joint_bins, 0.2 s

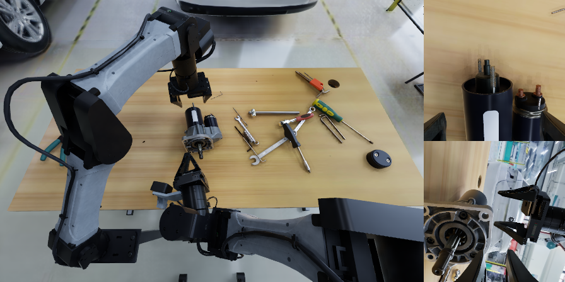R joints 82 113 47 42 68 -79, 214 66 108, 97 20 -15, 11 21 97, 19. L joints -31 140 138 -84 -1 -42, 419 67 103, 7 -2 -100, 20 -98 4, 76. Camera 55 5 547, 44 -1 -90, 0 -100 1

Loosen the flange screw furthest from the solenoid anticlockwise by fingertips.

128 128 128 128 128 128 48 128 128 128 128 128 128 199
